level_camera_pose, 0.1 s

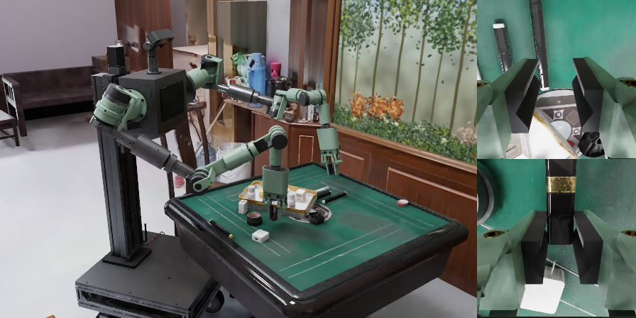R 138 804 1574, 1 100 3, 91 1 -41, 17. L 414 735 1854, 18 96 -24, 55 -29 -78, 24. Camera 866, 0 34 94, 100 0 0
R535701643501600503591501459017 L604684713518596476555471422024

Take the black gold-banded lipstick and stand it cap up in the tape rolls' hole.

R533700645499599516593506465010 L597682711517594472542467415025
